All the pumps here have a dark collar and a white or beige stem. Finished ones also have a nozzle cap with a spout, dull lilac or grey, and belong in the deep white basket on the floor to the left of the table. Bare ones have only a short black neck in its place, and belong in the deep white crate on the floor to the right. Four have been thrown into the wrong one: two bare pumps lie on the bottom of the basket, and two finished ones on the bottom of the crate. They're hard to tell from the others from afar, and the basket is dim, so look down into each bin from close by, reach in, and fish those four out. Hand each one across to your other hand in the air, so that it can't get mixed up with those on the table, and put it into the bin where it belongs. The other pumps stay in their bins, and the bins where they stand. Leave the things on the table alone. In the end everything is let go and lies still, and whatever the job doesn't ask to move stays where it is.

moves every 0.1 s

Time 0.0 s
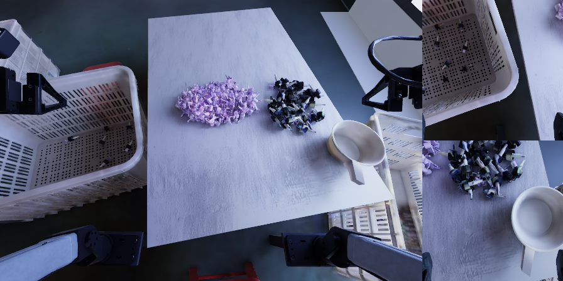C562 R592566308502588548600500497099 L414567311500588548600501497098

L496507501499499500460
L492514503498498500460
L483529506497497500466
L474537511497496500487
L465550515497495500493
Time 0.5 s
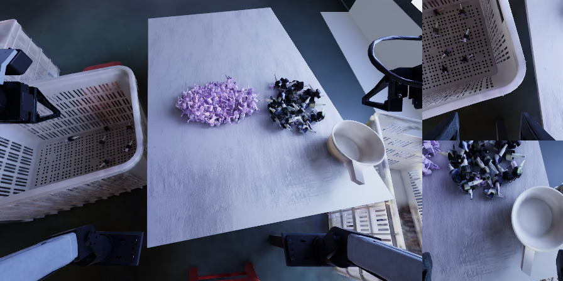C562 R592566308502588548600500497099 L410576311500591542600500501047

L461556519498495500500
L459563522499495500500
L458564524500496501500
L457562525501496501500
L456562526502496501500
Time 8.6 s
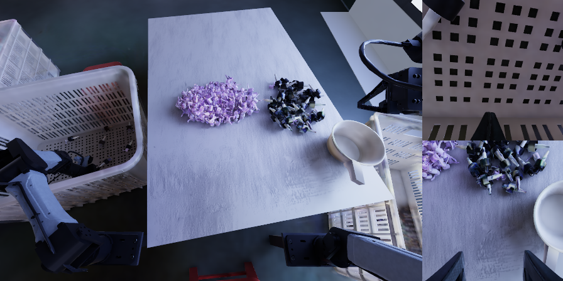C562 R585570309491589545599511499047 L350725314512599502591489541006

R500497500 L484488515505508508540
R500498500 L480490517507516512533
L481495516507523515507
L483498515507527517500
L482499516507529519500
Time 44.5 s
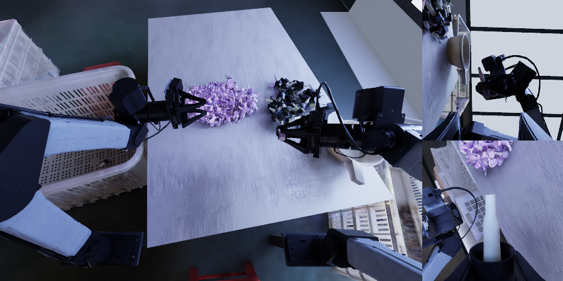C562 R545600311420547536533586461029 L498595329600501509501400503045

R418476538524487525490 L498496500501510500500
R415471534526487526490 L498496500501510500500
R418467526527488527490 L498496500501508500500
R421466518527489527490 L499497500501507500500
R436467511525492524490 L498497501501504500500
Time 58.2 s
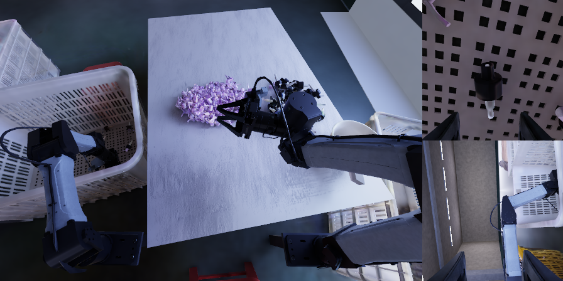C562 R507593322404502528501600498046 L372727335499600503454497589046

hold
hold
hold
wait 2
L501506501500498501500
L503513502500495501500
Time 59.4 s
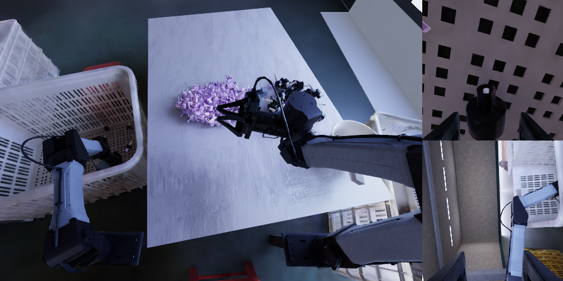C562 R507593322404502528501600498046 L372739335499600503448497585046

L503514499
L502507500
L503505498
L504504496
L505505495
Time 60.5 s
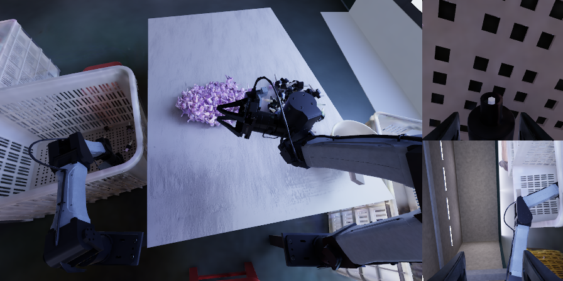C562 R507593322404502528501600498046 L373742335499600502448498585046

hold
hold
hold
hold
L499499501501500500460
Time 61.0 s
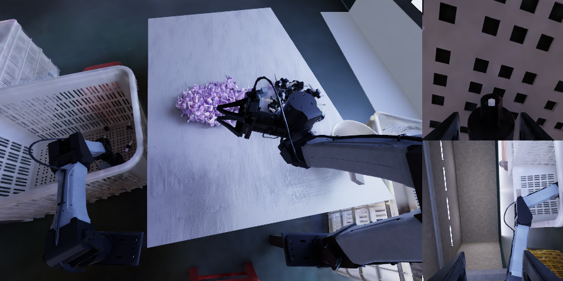C562 R507593322404502528501600498046 L372742335499600502448498585037

L500499501501500500460
L500499501501500500473
L499499501501500500472
L499498502501500500472
L499499502
L499499502
L499499502
L499499502
L499499501
L499499501
L499499502
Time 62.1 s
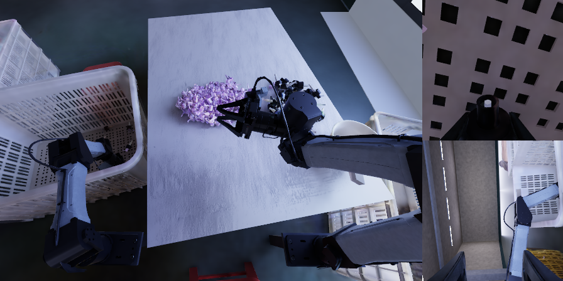C562 R507593322404502528501600498046 L373742334499600502448498585028

L500499502
L500499502
L500499502
L499499502
L500499502
L500499502
L500499502
L499499501
L499499501
L500499502
L500499502
L500499502
L499499501
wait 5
L497493506501502499490
L494487511501503498490
L493474515503506496490
L492463517504508495490
L497446511507511492490
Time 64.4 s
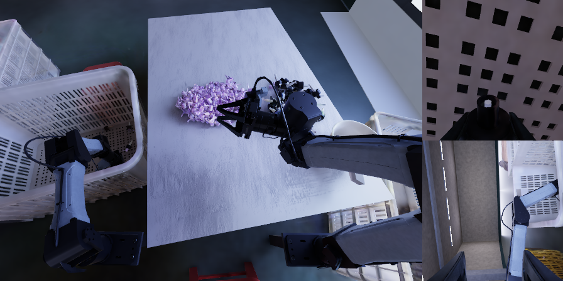C562 R507593322404502528501600498046 L373736338504600505453498588028

L501434504509513491490
L510424497512516490490
L515419498516518490490
L518417505519519490490
L518416511521520490490
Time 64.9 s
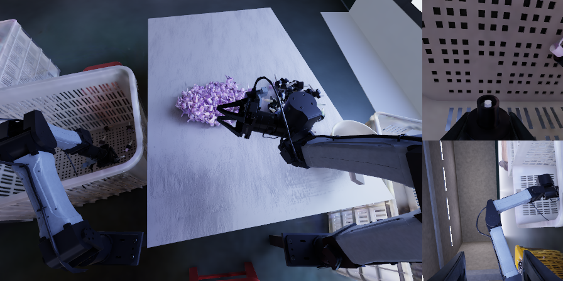C562 R507593322404502528501600498046 L379706335520597515468492594028

L518417515523520491490
L522417513522520490490
L526418509522519490490
L531419506521519489490
L536421501520518488490
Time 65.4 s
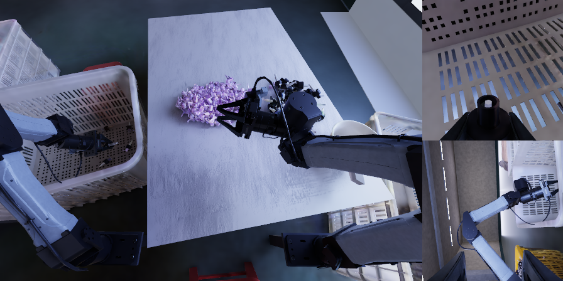C562 R507593322404502528501600498046 L387673340535587534488468594028

L540421500520518488490
L546423498520518488490
L551424496521519488490
L557428494521519487490
L563430493522519487490
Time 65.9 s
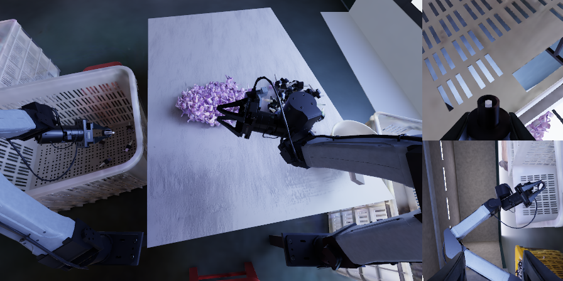C562 R507593322404502528501600498046 L400646339551573545499448586028

L568434492523519487490
L570436492523519487490
R500500500500498500500 L571439494524520487490
L572441496525520488490
R500500499500495500500 L573445496525521488490
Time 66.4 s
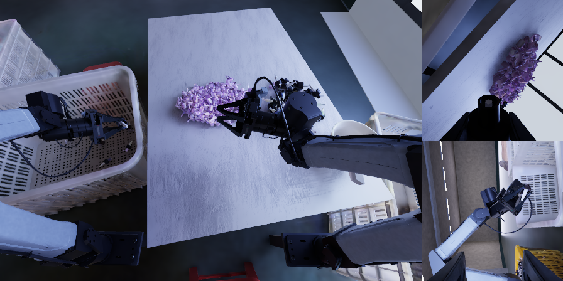C562 R507593322404502527501600498046 L430621334573551546511426566028

R500500500500493500500 L575447497525521487490
R500500500500490500500 L575449498525522486490
R500500502500488500500 L575451497524523486490
R501502503499487500500 L576452498525524486490
R501503501499487500500 L576452498525525485490
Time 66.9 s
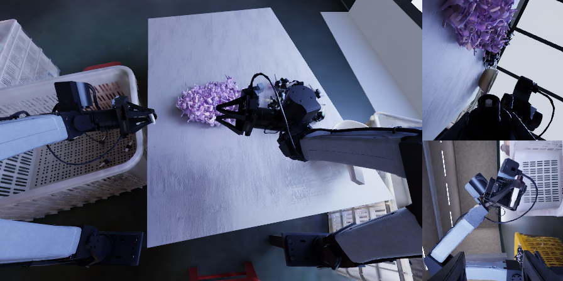C562 R506592321401501516501600499046 L461606331591529531515410541028

R501503500499487500500 L578456498526525485490
R502503499499488500500 L579459498527526484490
R502503500498490500500 L572472500524523485490
R502503500498492500500 L564477502523521486490
R502503501498495499500 L547476505522515488490
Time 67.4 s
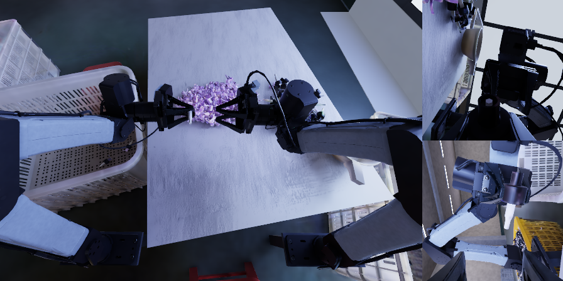C562 R506592320400500503500600499046 L491599329599509505508402518028

R502502502498497499500 L535475505521511490490
R502502504 L519479503516506492490
R502502505 L509486503511503495490
R502501505 L504491503507502497490
R501503503 L503494503506501498490
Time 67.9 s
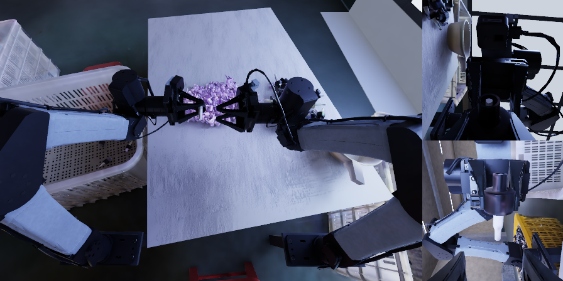C562 R506592321400501502501600498046 L497594329600502499502400506028

R500503501 L503495503505501498490
L502496503505501498490
L502497502504501498490
L502498501503501499490
hold
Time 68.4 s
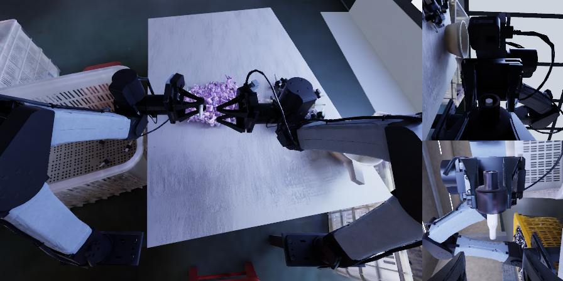C562 R506593321400501501501600497046 L497593330600501499501400502028

hold
hold
hold
hold
R489498500
R478497500
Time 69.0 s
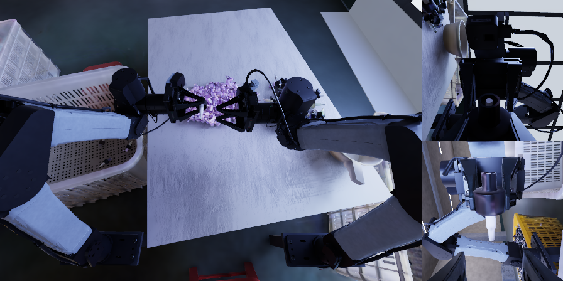C562 R505592322400501501501600498046 L498593330600500498500400501028

R469497501
R463499499
R470501501
R479502503499503500500
R489502504499503500500
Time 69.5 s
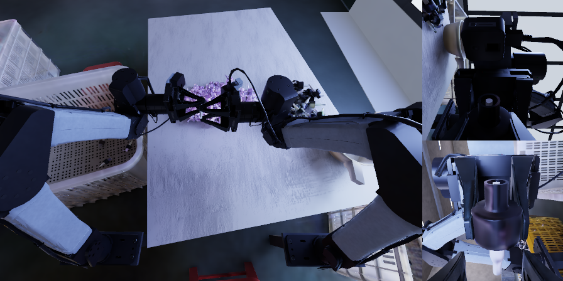C562 R495592321400501499501600499046 L498593330600500498500400501028

R494502503499503500500
R496500501
R496499500
R496499499
R496499499
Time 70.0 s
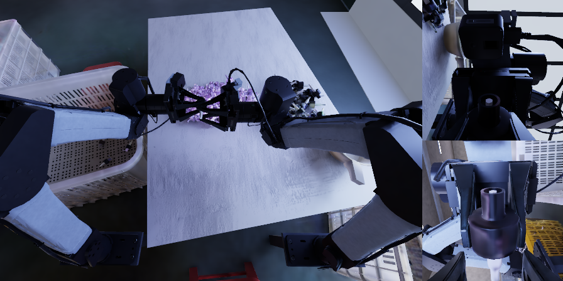C562 R494592322400501501501600498046 L498593330600501498501400501028

R497499499
hold
hold
hold
hold
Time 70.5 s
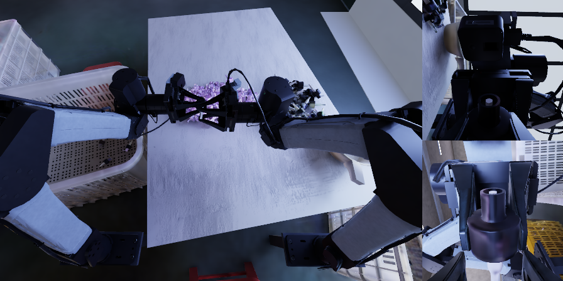C562 R493592322400501502501600498046 L498593330600501498501400502028

R500499499500500500460
R500499499500500500460
R500499499500500500475
R500498499501500500493
R500498499501500500493
R500498499501500500493
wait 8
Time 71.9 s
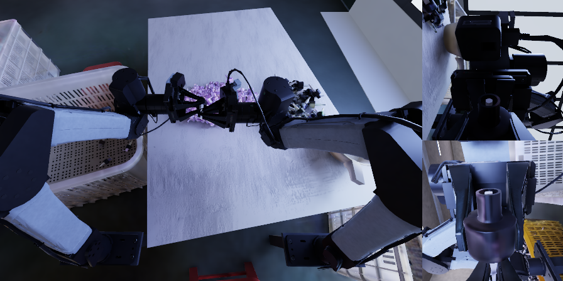C562 R493593322400502502502600497008 L498593330600501498501400501028

hold
hold
hold
hold
L500500500500500500518
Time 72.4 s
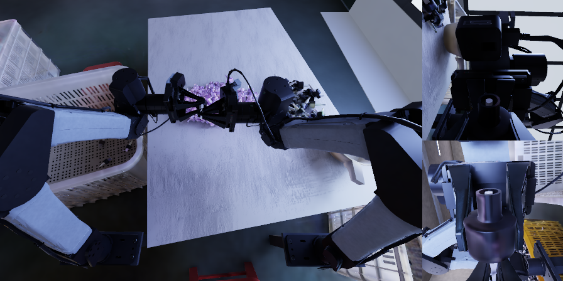C562 R493593322400502502502600497008 L498593330600501498501400501028

R501499499 L500500500500500500518
R504499500 L500500500500500500517
R508500501500500498493
R519503502500502494493
R529505501500503491493
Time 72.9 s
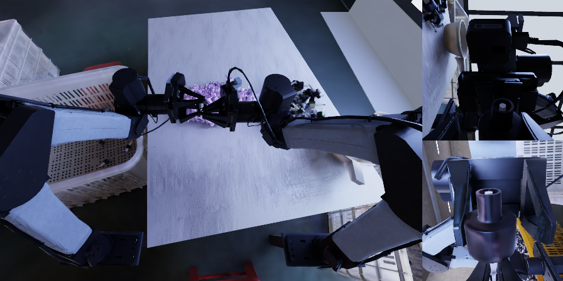C562 R494591321400504502504600499008 L498593330600500498501400501046

R548509499500505486493
R562511497501507482493
R576515488500508478493 L498501501
R582527477497508474493
R585537466492507472493
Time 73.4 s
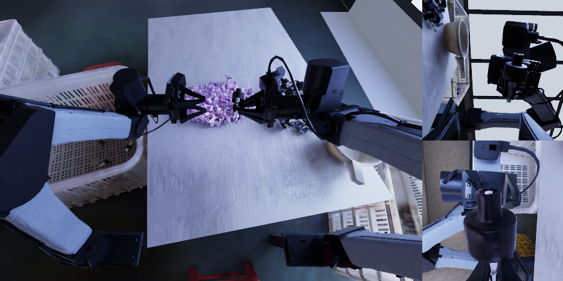C562 R517586321404520517522597508008 L498593330600501498501400501046

R585540460490507471493
R585536455490506472493
R585528452492506473493
R583523449493504474493
R580521447492503475493
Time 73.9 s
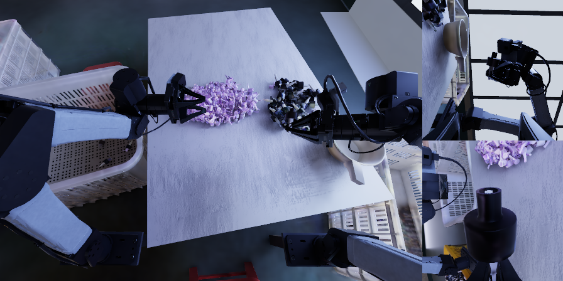C562 R555595309423555533558582499008 L498593330600501498501400501046

R577519445491502476493
R575517444491501478493
R572514442490499480493
R570512443490497482493
R568511443490495484493
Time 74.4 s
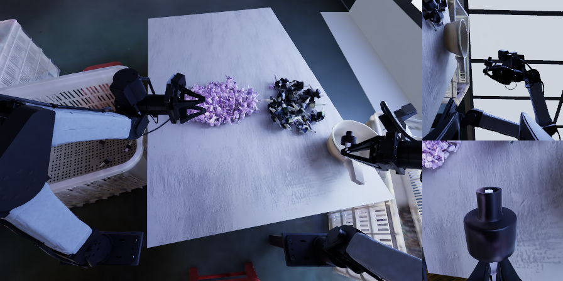C562 R590599293451578539581557489008 L498593329600501498501400501046

R567513445489494487493
R566515446489493489493
R564516447490493491493
R563519448490493493493
R562521448491493494493
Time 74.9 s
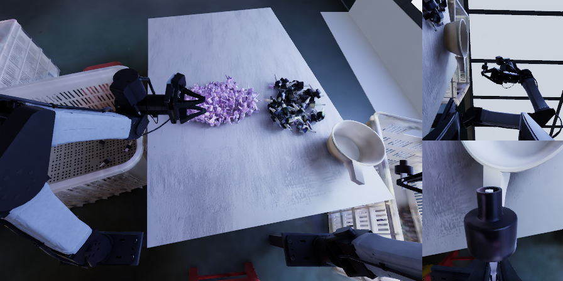C562 R621605274470590531592536484008 L498593329600501498501400501046

R561527450491493495493
R562531452492493495493
R561538454492494496493
R561544456493494496493
R558552459494495497493
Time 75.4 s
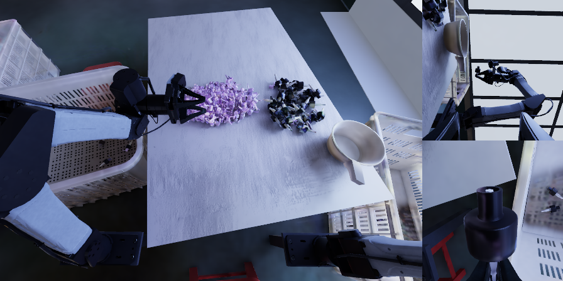C562 R648618256481596520597522486008 L498593329600501498501400501046

R556558462494495497493
R553564466495496497493
R551569469495496497493
R547574472495497497493
R545578474496498497493
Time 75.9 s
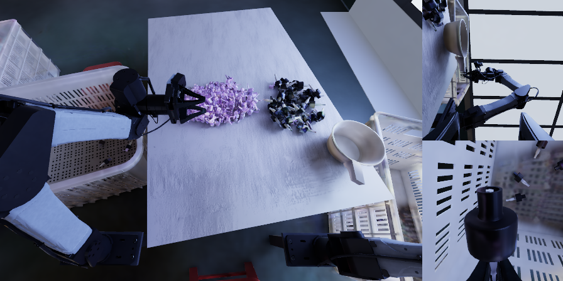C562 R670642244489599511599512491008 L498593329600501498501400501046

R540581475496498497493
R537584475497498497493
R533586474496499497494
R529588474496499497493
R524590473496499497494
